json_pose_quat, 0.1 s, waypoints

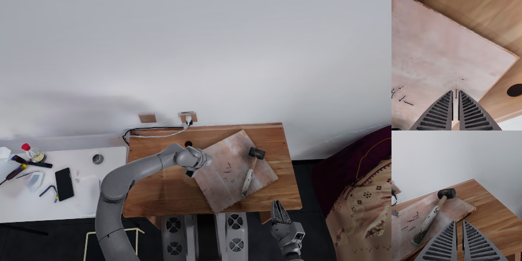R 316 -330 89, 93 -3 -37, -14 -95 -29, 11. L 579 -31 41, 35 -28 -90, 62 78 0, 10. Camera 80 50 1302, 47 -2 -88, -6 -100 -1
{"right": {"position": [0.316, -0.330, 0.089], "rotation": [0.081, -0.816, 0.143, -0.554], "gripper": 0.011}, "left": {"position": [0.579, -0.031, 0.041], "rotation": [0.214, 0.320, 0.920, -0.075], "gripper": 0.010}}

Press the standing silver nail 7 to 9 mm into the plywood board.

{"right": {"position": [0.315, -0.331, 0.089], "rotation": [0.081, -0.815, 0.143, -0.556], "gripper": 0.012}, "left": {"position": [0.580, -0.031, 0.040], "rotation": [0.216, 0.319, 0.919, -0.077], "gripper": 0.000}}
